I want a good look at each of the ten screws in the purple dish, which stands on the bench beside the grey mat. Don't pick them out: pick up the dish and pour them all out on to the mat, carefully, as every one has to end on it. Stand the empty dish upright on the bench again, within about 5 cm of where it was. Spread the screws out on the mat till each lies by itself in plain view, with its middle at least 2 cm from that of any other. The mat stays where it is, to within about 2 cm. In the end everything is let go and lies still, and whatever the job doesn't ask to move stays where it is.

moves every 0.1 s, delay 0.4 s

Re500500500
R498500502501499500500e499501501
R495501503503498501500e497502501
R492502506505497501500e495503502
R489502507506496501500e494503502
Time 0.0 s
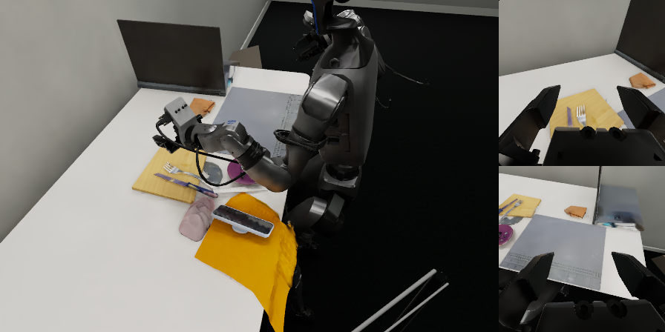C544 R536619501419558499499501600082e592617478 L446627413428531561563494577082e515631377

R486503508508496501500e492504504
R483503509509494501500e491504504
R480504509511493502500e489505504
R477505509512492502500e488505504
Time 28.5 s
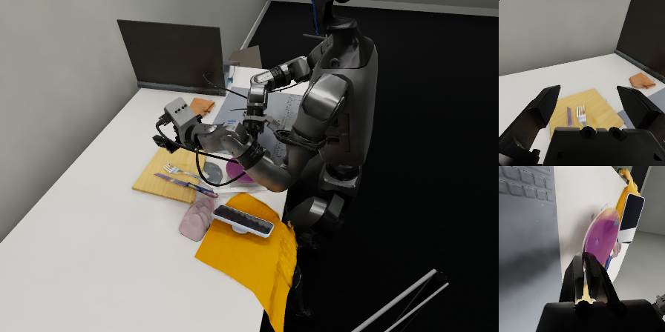C544 R500661424489571430489429430003e538619480 L446627413427531561563494577082e515631377

R502504501501500499516
R501504501
R501504501
R501503501
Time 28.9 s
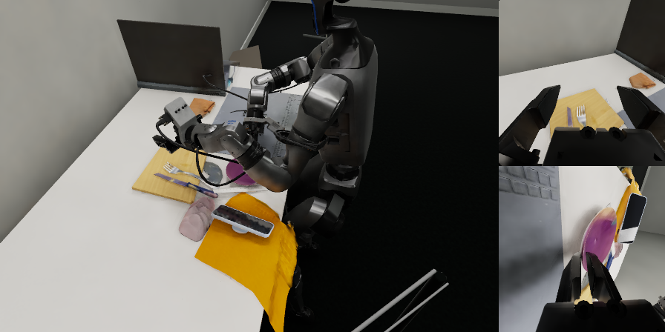C544 R500662424489571430489430430014e538619479 L446627413427531561563494577082e515631377

R501503501
R502498505
R503494509
R503489512
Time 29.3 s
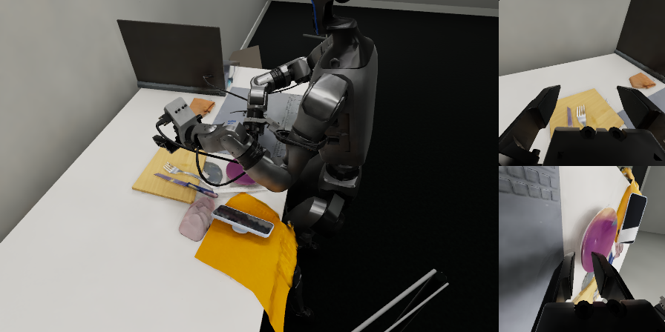C544 R500662424489571430488429430023e538619479 L446627413427531561563494577082e515631377

R502487512
R502487512
R502491513498507497500
R503495514496514494500
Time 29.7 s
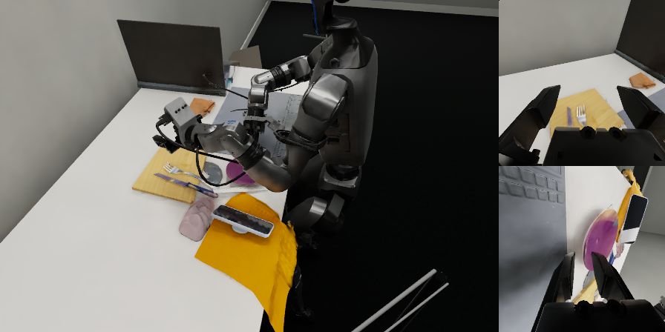C544 R500662426490572431488430429023e539619481 L446627413427531561563494577082e515631377

R503497515495518493477
R503497516495516493477
R502497516496515494489
R503498517496517492500
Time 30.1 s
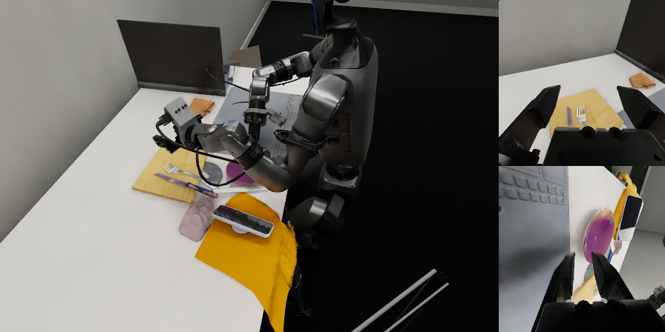C544 R502658431489571431484430430023e541617484 L446627413427531561563494577082e515631377

R503498517495519491500
R502498517495521491500
R502498517495521491500
R503498517496519492500
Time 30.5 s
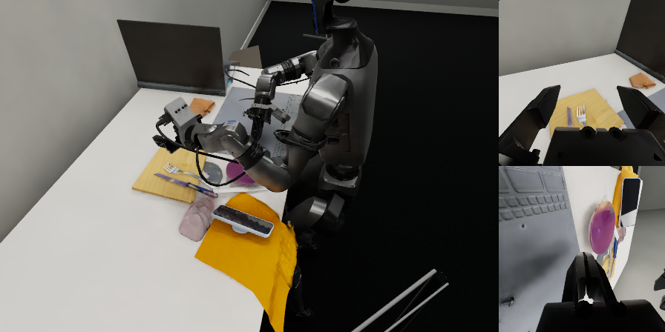C544 R503658437481569430462429440000e550618488 L446627413427531561563494577082e515631377

R503498518496517493500
R504499518496515493500
R504499518496517492500
R504499518496519491500
